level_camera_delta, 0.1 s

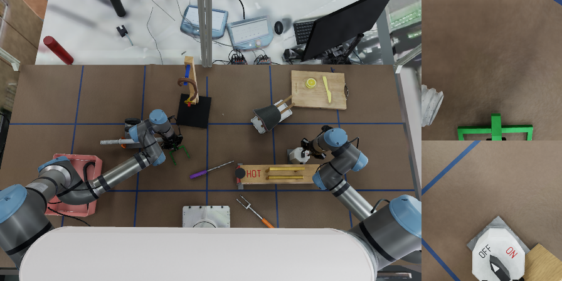R 493 1281 245, -1 100 -1, 74 1 -67, 30. L -209 1423 296, 16 94 -30, 89 0 47, 11. Camera 1460, 0 97 23, 100 0 0

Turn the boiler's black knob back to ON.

R500508500500492499501 L500486500500500500489
